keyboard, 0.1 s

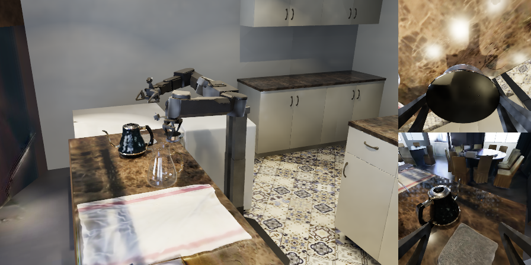R -337 557 2095, -56 26 -78, -81 0 58, 99. L -141 667 1799, -1 100 -2, 28 2 96, 89. Base. Camera 811, 0 34 94, 100 0 0

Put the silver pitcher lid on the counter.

L> d4 f7 w18 e3 x41
